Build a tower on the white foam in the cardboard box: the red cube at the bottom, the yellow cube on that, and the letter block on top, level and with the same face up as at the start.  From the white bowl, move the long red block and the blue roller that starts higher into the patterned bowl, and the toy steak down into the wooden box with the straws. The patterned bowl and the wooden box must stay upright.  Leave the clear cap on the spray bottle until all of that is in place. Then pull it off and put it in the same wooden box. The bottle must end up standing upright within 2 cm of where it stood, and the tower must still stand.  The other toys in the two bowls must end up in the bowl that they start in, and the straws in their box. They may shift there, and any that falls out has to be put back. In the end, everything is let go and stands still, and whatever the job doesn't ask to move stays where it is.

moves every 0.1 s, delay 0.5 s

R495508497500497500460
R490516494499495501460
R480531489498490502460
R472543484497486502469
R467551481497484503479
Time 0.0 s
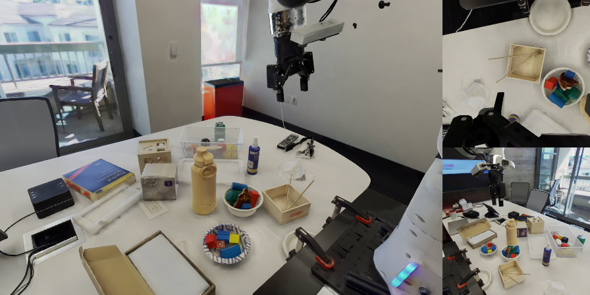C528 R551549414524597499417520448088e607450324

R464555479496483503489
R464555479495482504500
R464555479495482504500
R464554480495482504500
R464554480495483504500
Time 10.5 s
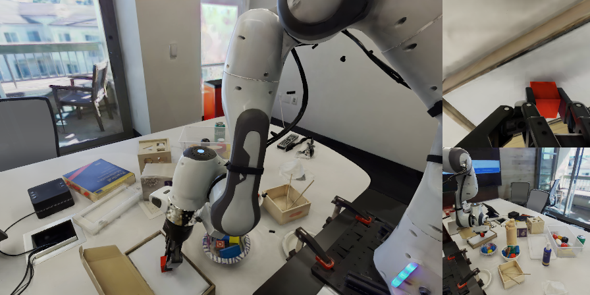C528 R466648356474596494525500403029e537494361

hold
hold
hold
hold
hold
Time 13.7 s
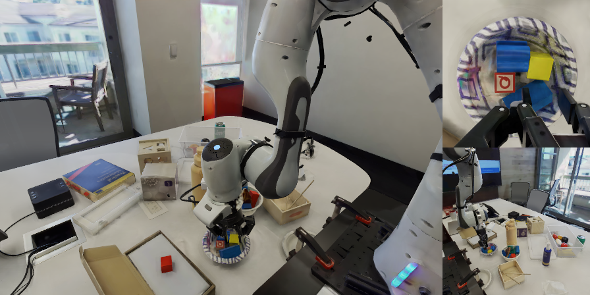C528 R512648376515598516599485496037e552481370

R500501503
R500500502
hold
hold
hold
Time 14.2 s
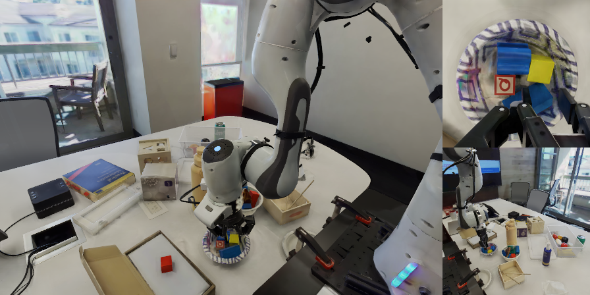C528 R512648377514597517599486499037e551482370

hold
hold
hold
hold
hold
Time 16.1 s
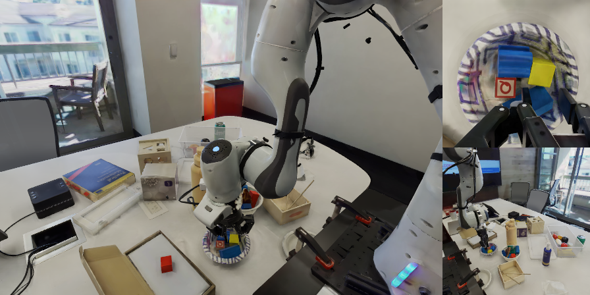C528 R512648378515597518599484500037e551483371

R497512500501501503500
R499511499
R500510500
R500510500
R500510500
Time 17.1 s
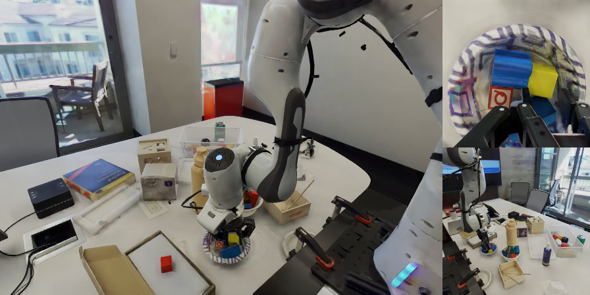C528 R513654379514597519599485501037e549487373

R497502500
R496499499
R497497499
R498496500
R499497501
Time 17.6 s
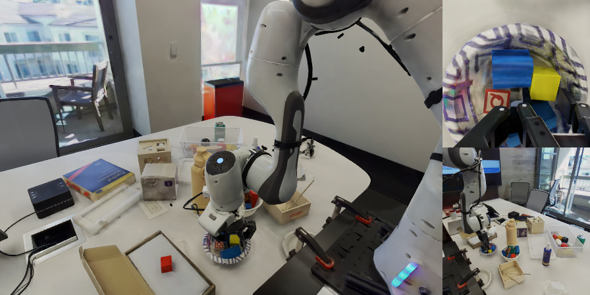C528 R514657380515597518599485501037e548489373

R500497501
R500497501
R500497501
R500497501
R500497501
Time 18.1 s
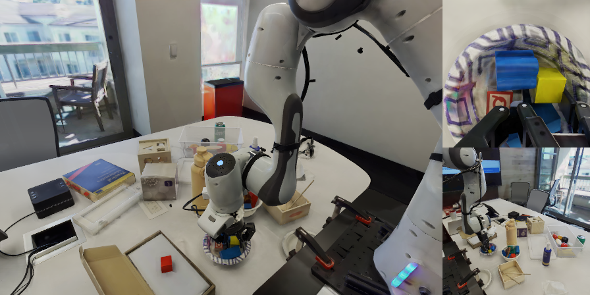C528 R513657379514597519599486500037e547490373

R501497501
R501498500
R502499500
R503499499
R503499499
R504499499
R504499500
R504499500500500500463
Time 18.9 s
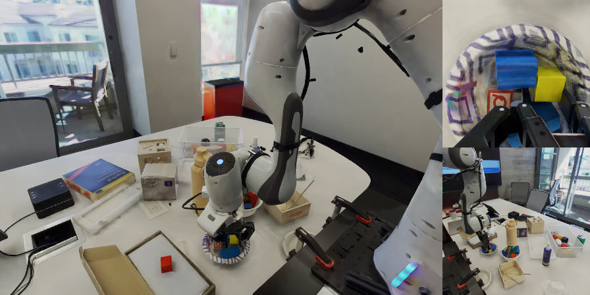C528 R513656379514597519599486500037e547489372

R503500500500500500463
R502500499500500500466
R501501499500500500471
R501501499500500500471
R501501499500500500471
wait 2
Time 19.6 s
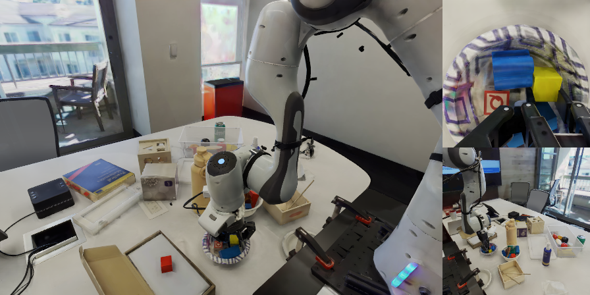C528 R513656380514597519599486501030e547489372

hold
hold
hold
hold
hold
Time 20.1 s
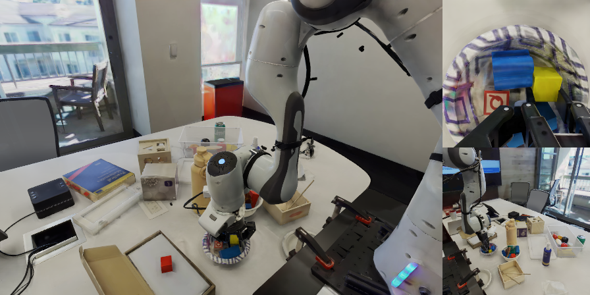C528 R514656379514597519599486501030e548488372

hold
R502492498
R504483497
R504470498
R503459499
R492454496499505501490
R483453493497510501490
R464459485496520502490
R448466477494529503490
R434472469493536504490
R424477465492540505490
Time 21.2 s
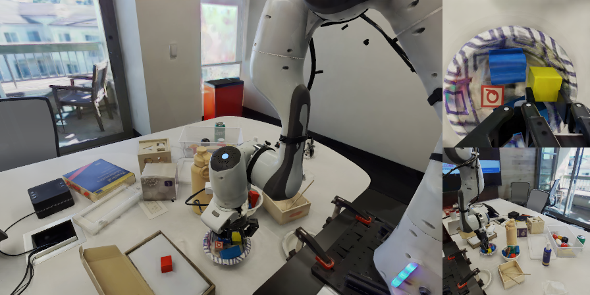C528 R514649378513597519599487499030e550483370

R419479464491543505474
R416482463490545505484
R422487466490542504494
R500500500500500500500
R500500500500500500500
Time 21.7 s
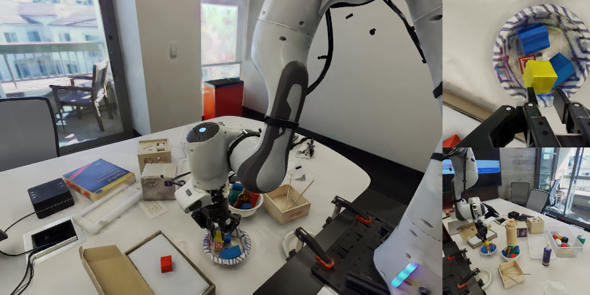C528 R492634367509599507591495459011e553477366

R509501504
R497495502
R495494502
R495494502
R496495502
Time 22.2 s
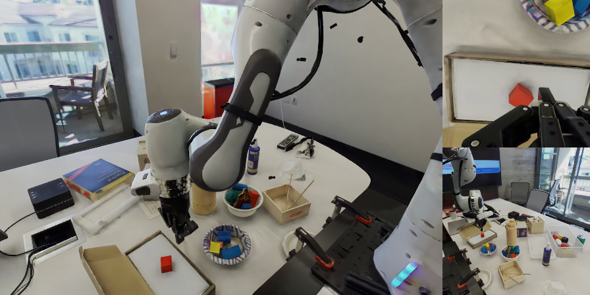C528 R478631360505600502578497437000e551478364

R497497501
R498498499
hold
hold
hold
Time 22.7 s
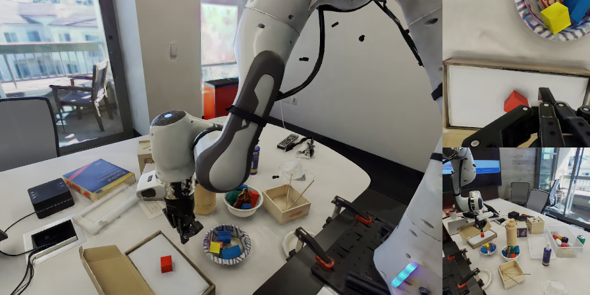C528 R478630361504600502577498436000e551478364

hold
R501502501
R501502501
R501502501
hold
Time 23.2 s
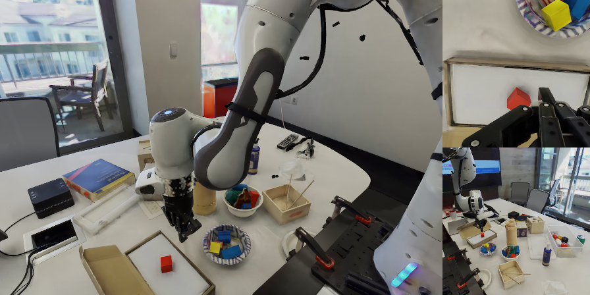C528 R477629360504600501576498435000e552478365

hold
hold
hold
R509505502508493497540
R518509505516486495540
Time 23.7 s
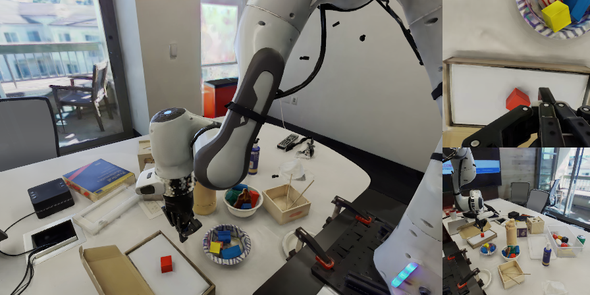C528 R477630361504600501576497436000e552478365

R528514510526478493540
R534515511533474492530
R538513512536472491521
R538511514537471492511
R531513518532475494500
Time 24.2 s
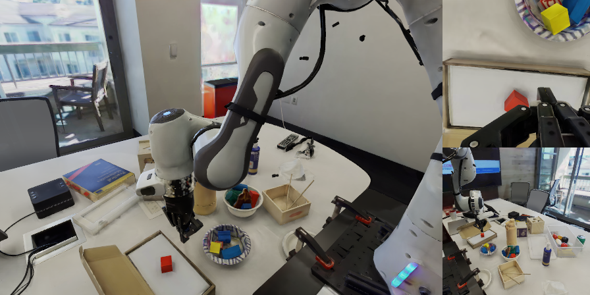C528 R479631361507600505580497440012e550478362

R525517521526480497500
R515518521516488499500
R508518520509494501500
R502511515505497503500
R497505511503499504500
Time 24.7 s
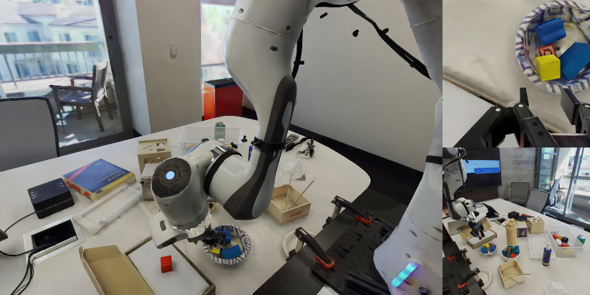C528 R493638365511587548597502474043e542480349

R496501505502499504500
R495500502502499504500
R496500501502499504500
R497500501502499504500
R498500500501499503500
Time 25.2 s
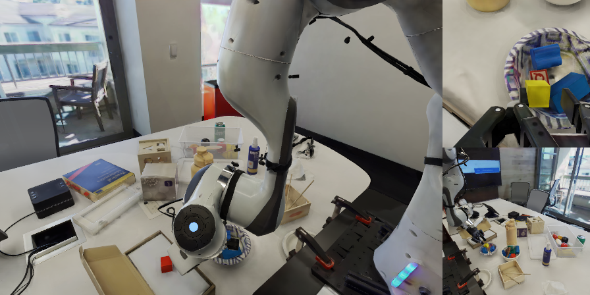C528 R498644371509580560599501484043e538484344

hold
hold
hold
R502501499
R502501499
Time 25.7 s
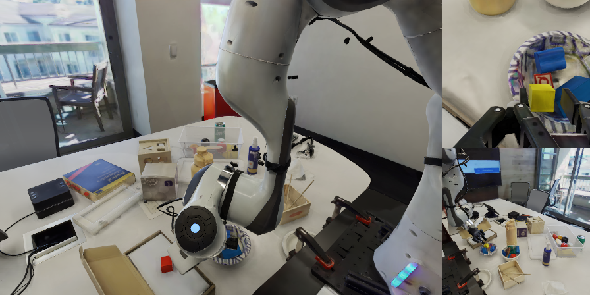C528 R497643372507579561599503485043e537484343

R502500499
hold
hold
hold
hold
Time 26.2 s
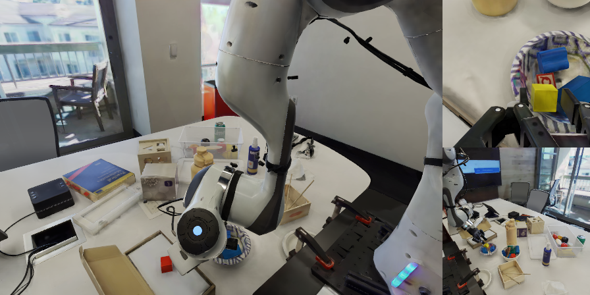C528 R497644372506579561599504485043e537484342

hold
R503503506495501503495
R505508511489502505495
R507507512490502505500
R508503510493502503500
R505500505497502501500
R501497499
R497501501
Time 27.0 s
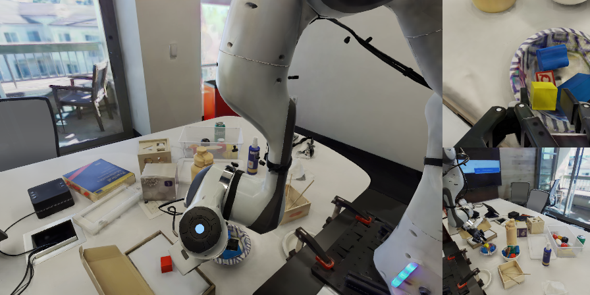C528 R497645371504581558599506485037e537484343

R496505504
R496510507
R496514510
R497518511
R497521512
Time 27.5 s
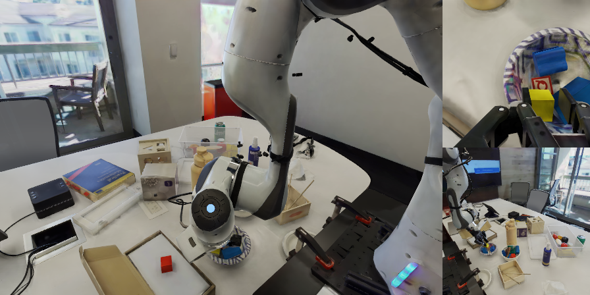C528 R499647375503585553598507483037e538485347

R497518508
R497513505
R496509503
R495506502
R494505503
R494505503
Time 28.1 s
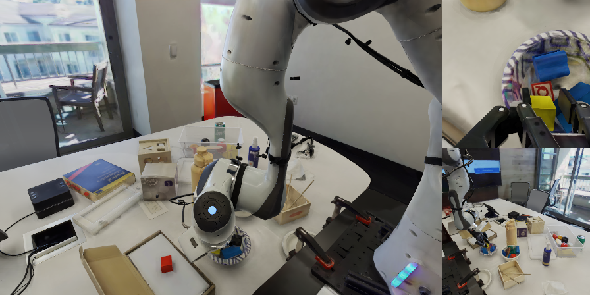C528 R500650377503584554598507483037e537487348

R496505502
R498504501
R499503500
hold
hold
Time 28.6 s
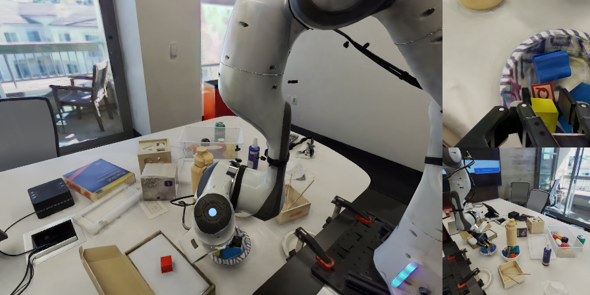C528 R500651378503584554598507483037e536488349

R499499498
R500499498
hold
hold
hold
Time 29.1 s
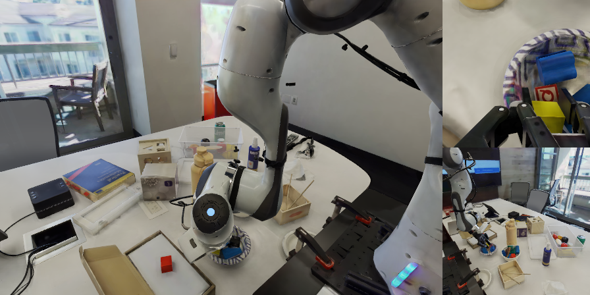C528 R499653378503585553598507483037e535490350

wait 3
R502499500
R503499500
R503499500500500500463
R503499500500500500463
R503499500500500500466
R503499500500500500471
R503499500500500500472
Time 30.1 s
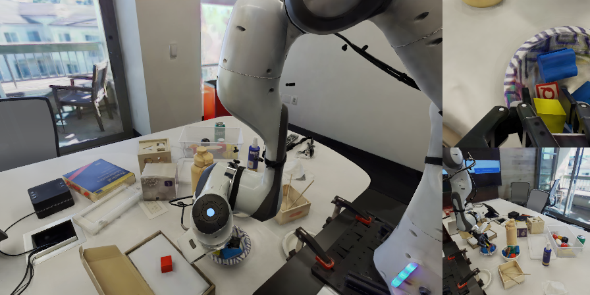C528 R499653378503585553598507483037e535490350

R503498500500500500472
R503491500
R503483500
R501473501
R498465502
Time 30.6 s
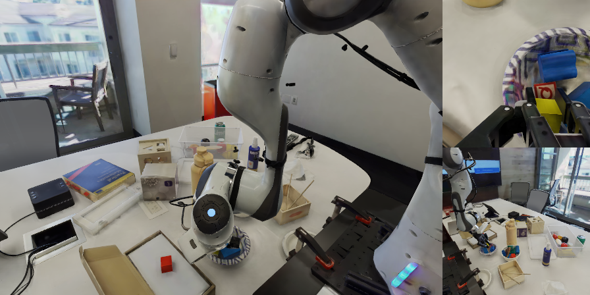C528 R499653378503585553598508483029e536489350

R490461498497505501490
R484460493493511502490
R471465482485522506490
R462471473478530509490
R454477467474536512490
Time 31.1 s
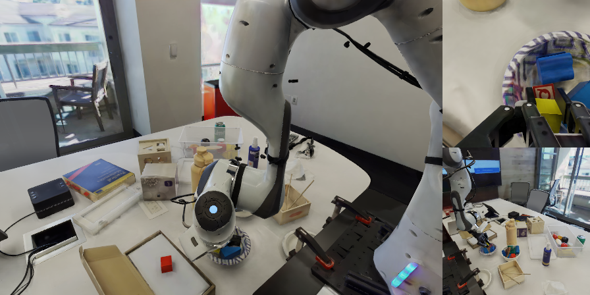C528 R499649378502585553598509483029e538486350

R448481466472538514490
R447485467473538514490
R448488468473537514490
R456498473477530511490
R464508478481524509490
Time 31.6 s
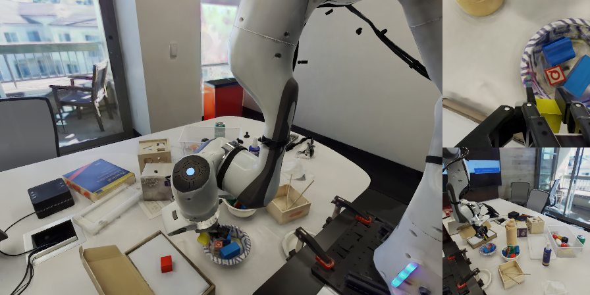C528 R489637371507593536587512452029e545479354

R474520484487515506490
R481527488492509504490
R486523491495505502490
R488516494497503501490
R488509498
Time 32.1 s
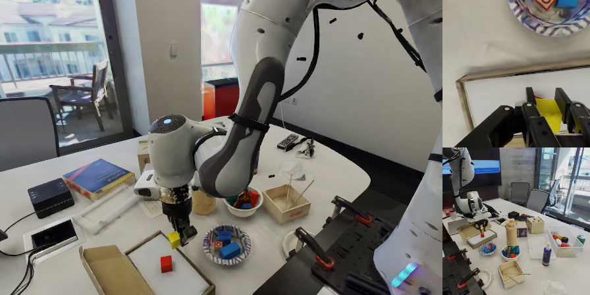C528 R474632361500600505555504417029e548479361

R488504499
R489503499
R491503499
R492504498
R495504498
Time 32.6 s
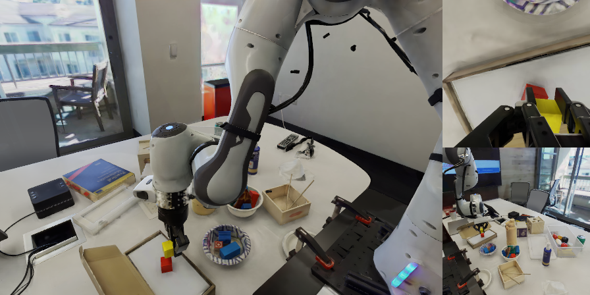C528 R471638358498600499549500413029e546484365

R497503500
R499502501
R500500502
R501499502
R501499502
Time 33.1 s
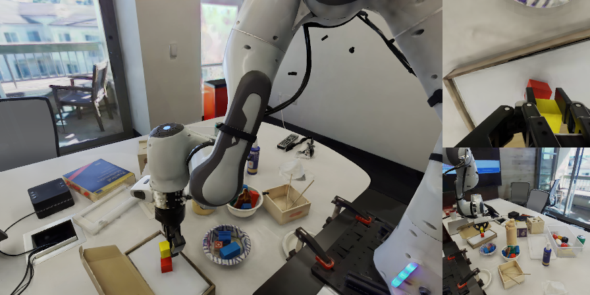C528 R469638358497600498547500412029e545485365

hold
hold
hold
hold
hold
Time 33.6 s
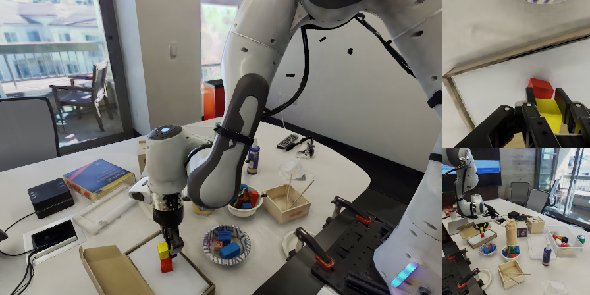C528 R469639358497600498548500412029e544486364

hold
R501504498500509499490
R501509496500519497490
R502514496500517497490
R501517495500512498490
R500515496500507499490
R500511498500505500490
R499507499500504500490
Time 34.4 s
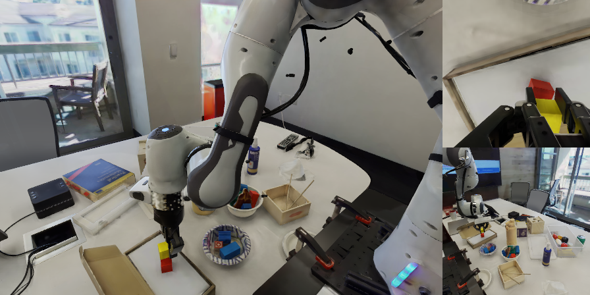C528 R469639358498600498543499410029e544486364

R499504500501503500490
R498503499501503500490
R498503499
R498503499
R499503499
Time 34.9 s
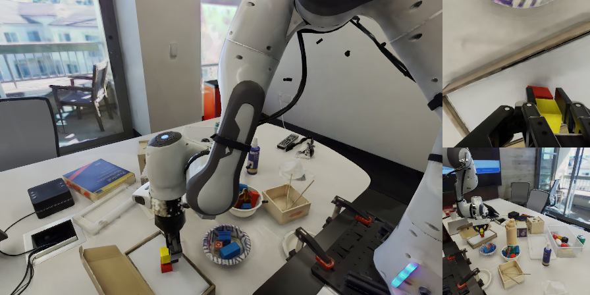C528 R470643357499600498536498407029e542488363

R499503499
R499503499
R499502500
hold
hold
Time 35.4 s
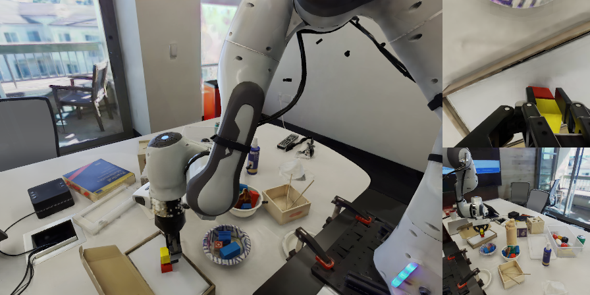C528 R470643357499600498534499406029e542488363

hold
hold
hold
hold
R500500500500500500516
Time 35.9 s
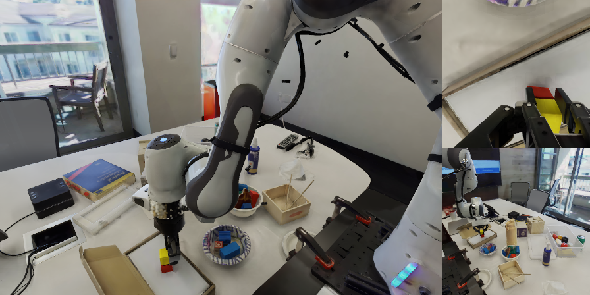C528 R470644357499600498533499406029e541488362

R500500500500500500516
R500500500500500500516
R500500500500500500510
R501500500
R501500500
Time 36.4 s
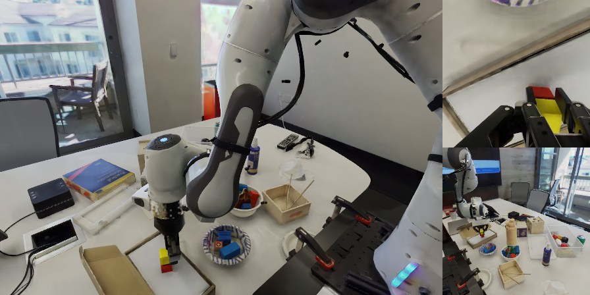C528 R470644357499600499533499406029e541488362

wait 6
R500499500
R502488500
R503477500
R504466502
R507458503
R521469511499505497493
R534482518499510496493
R552500528499517495494
